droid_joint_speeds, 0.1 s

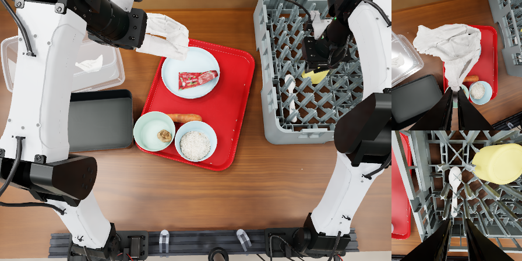R joints -4 129 126 -87 0 -5, 432 -284 160, -2 0 -100, -1 -100 0, 22. L joints -10 115 134 -87 10 4, 423 144 308, 33 -25 -91, -31 -94 15, 9. Camera 66 30 789, 30 -1 -95, -2 -100 0

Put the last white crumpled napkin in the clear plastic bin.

[0.00, 0.00, 0.00, 0.00, 0.00, 0.00, 0.76, 0.16, -0.01, -0.03, 0.06, -0.07, 0.22, 0.97]
